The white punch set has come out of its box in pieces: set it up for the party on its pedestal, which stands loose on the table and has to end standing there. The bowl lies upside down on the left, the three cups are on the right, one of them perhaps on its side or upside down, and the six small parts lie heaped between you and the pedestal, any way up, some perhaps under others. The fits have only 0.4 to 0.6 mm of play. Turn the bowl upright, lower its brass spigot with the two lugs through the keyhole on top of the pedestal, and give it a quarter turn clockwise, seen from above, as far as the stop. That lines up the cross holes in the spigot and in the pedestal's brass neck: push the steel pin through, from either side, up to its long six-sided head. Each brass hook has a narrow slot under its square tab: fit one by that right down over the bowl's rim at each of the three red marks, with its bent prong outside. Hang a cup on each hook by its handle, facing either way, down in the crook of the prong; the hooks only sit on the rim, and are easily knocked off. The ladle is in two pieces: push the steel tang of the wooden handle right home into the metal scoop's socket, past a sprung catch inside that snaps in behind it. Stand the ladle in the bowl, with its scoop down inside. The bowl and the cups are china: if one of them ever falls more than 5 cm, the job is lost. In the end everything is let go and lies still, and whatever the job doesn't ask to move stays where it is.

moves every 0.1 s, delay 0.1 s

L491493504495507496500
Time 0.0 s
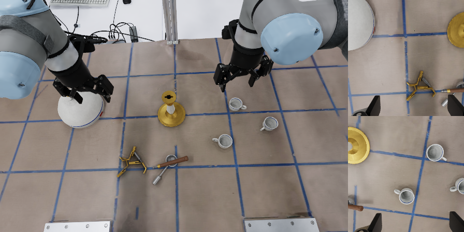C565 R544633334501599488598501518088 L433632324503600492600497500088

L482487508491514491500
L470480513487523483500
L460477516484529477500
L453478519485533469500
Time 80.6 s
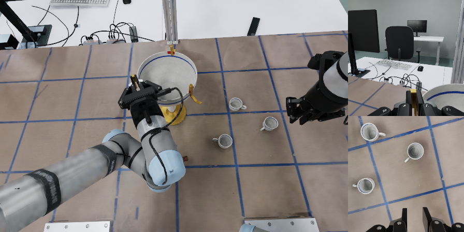C565 R584633307500600500597500478024 L464621339463517591593500537010

L503503501
L503503501
L503503500
L502503500
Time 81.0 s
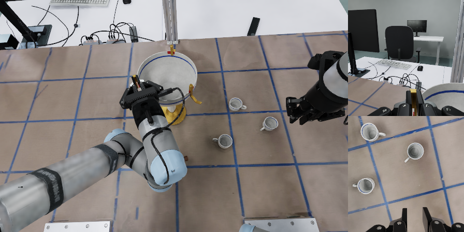C565 R584633307500600500597500478024 L465622340463517591593500537010

L502503500
L501503500
L501504500
L500504500
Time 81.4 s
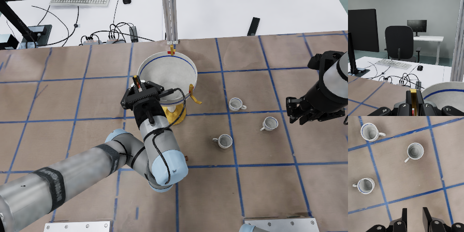C565 R584633307500600500597500478024 L466622340463517591593500537010

L500505500
L500505500
L500505500
L500505500
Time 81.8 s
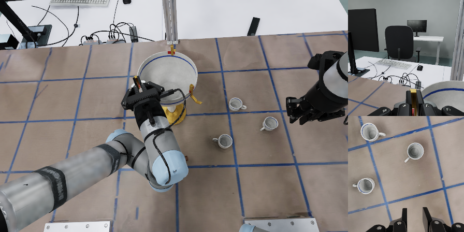C565 R584633307500600500597500478024 L466623340463517591593500538010

L500505500
L499505500
L499505500
L499506499
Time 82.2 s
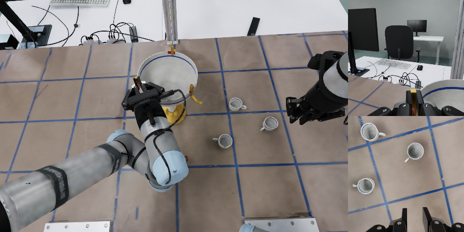C565 R584633307500600500597500478024 L466624340463517591593499538010

L499505500
L499505500
L499505500
L499505500
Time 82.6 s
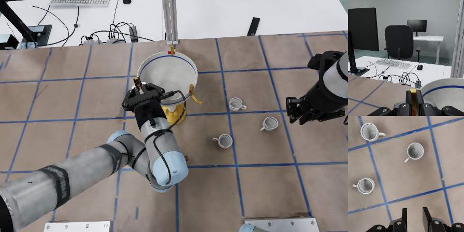C565 R584633307500600500597500478024 L466625340463517591593499537010

L499505500
L499505500
L499505500
L499505500
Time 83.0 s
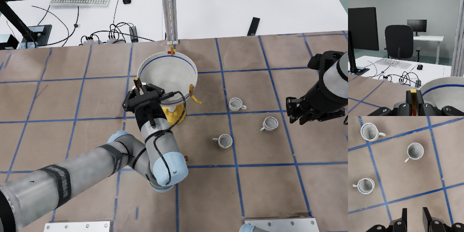C565 R584633307500600500597500478024 L466626340463517591593499537010

L499505500
L499505500
L499505500
L499505500
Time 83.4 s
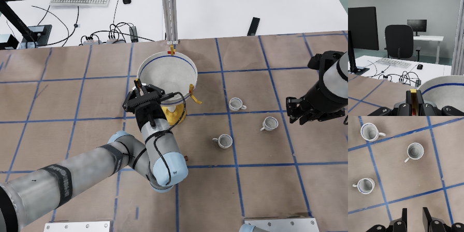C565 R584633307500600500597500478024 L466626340463517591593499537010

L499505500
L499504500
L499503500
L499503500
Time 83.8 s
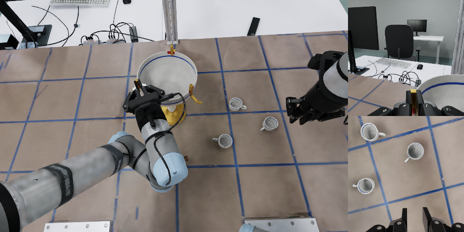C565 R584633307500600500597500478024 L466627340463517591593499538010

L500500500
hold
hold
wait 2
L500500500500500500514
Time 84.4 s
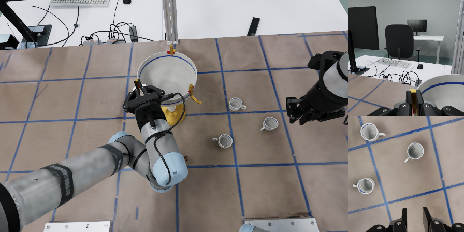C565 R584633307500600500597500478024 L465627340463517591593499538010

hold
L500500500500500500511
L500500500500500500511
L500500500500500500509
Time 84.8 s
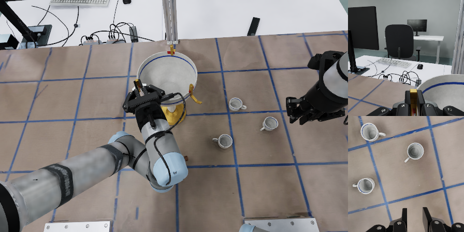C565 R584633307500600500597500478024 L466627340463517591593499538018

hold
hold
hold
hold
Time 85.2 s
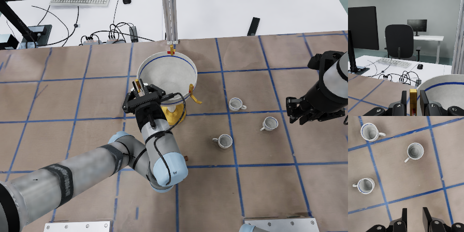C565 R584633307500600500597500478024 L466627340463517591593499538021

L502499494
L504498488
L508496479499501501500
L510494470498501502500
L510493467494504508500
L508492466490506514500
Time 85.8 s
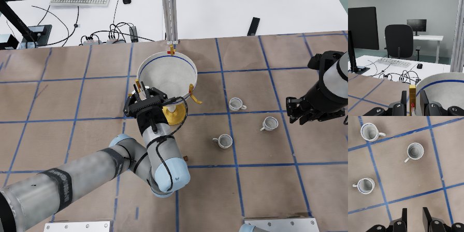C565 R584633307500600500597500478024 L467626335463518591593500537021

L503494470483510523500
L498497475478514531500
L494501479473517537500
L492504483470520540500
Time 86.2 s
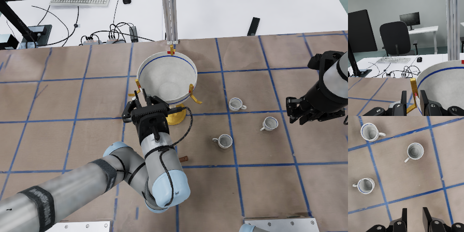C565 R584633307500600500597500478024 L469625328467523591594520529021

L489508485467522542500
L488511485466524543500
R484497503500491500500 L487514485465526542500
R468493507500482500500 L486516485465527541500
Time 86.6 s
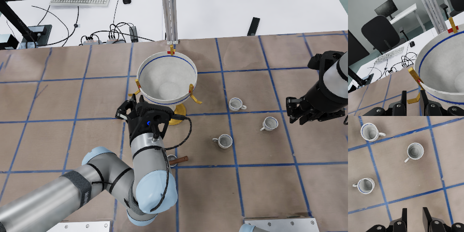C565 R584633307500600500598500478024 L467626325472537589583555503021

R447489511500470500500 L486519485464528540500
R430485514500460500500 L486521484464529539500
R417483517500453500500 L485524484463531537500
R409481518500449500500 L485525483463532535500
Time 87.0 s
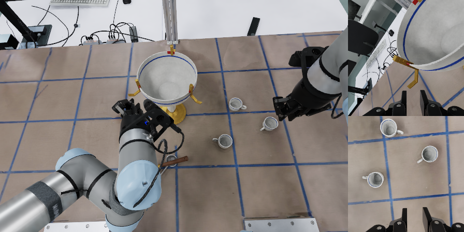C565 R573631309500600500600500499024 L464630321477554581557575467021

R404480518500448500500 L485527483462534532505
R401479518500447500500 L485530483462536530505
R399479518500448500500 L485533482461537527507
R398479518500448500500 L485536482460539524507
